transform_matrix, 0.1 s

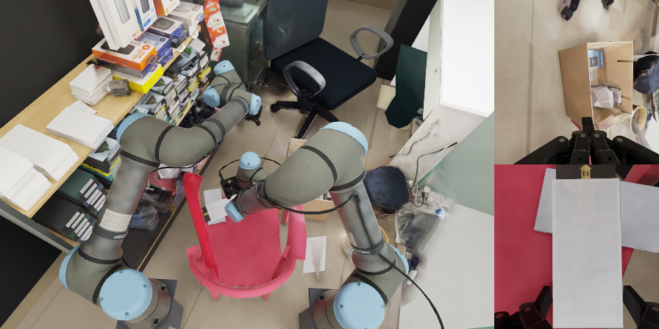R 449 46 271, -9 17 -98, 90 44 0, 87. L 783 -29 453, -13 -53 -84, -20 -81 55, 0. Camera -112 6 1399, 57 0 -82, 5 -100 3
right matrix: -0.428 0.899 -0.088 0.449 0.883 0.437 0.173 0.046 0.194 -0.003 -0.981 0.271; gripper: 0.087
left matrix: 0.971 -0.197 -0.134 0.783 -0.238 -0.813 -0.531 -0.029 -0.004 0.547 -0.837 0.453; gripper: 0.000

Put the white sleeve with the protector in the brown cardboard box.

right matrix: -0.428 0.900 -0.087 0.449 0.883 0.437 0.172 0.046 0.192 -0.004 -0.981 0.271; gripper: 0.074
left matrix: 0.971 -0.197 -0.133 0.783 -0.238 -0.813 -0.531 -0.029 -0.004 0.547 -0.837 0.453
